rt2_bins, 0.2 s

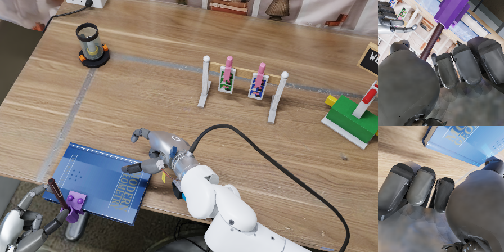R 396 271 90, -14 66 -74, -99 -2 16, 74, tips -54 -122 236, -53 -209 236, -11 -138 135, 9 -142 131, 21 -151 119. L 243 399 101, 69 -69 -24, 70 72 -6, 52, tips -59 141 231, -58 202 230, -18 148 133, 0 151 127, 13 162 117. Camera 28 57 903, 51 11 -86, 20 -98 0

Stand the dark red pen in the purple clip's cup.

0 128 128 128 128 128 128 56 128 128 128 128 128 128 128 128 128 128 128 128 128 128 128 128 128 128 128 128 128 81 126 124 128 125 133 128 128 128 128 128 128 128 128 128 128
